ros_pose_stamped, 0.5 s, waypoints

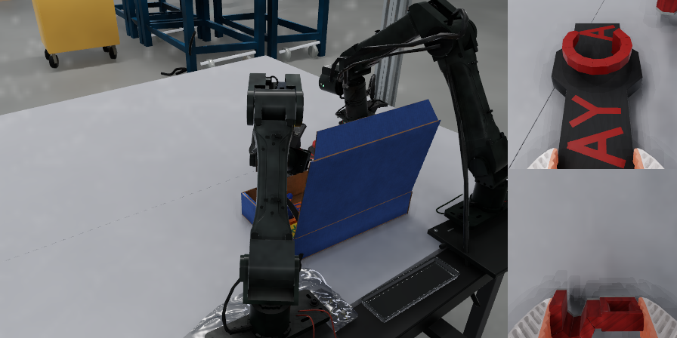R 381 -294 33, -2 -26 -97, -100 7 0, 44. L 410 -118 17, 29 -86 -42, -95 -31 -1, 39. Camera -404 589 625, 71 -48 -51, -56 -83 0
right_pose: {position: {x: 0.3812, y: -0.2945, z: 0.0329}, orientation: {x: 0.677, y: -0.724, z: 0.091, w: 0.095}}
right_gripper: {position: 0.0439}
left_pose: {position: {x: 0.4104, y: -0.1183, z: 0.0168}, orientation: {x: 0.680, y: -0.497, z: 0.439, w: 0.314}}
left_gripper: {position: 0.0393}

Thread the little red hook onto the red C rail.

right_pose: {position: {x: 0.4380, y: -0.2493, z: 0.1029}, orientation: {x: 0.668, y: -0.734, z: 0.103, w: 0.066}}
right_gripper: {position: 0.0330}
left_pose: {position: {x: 0.4104, y: -0.1183, z: 0.0168}, orientation: {x: 0.680, y: -0.496, z: 0.439, w: 0.314}}
left_gripper: {position: 0.0289}
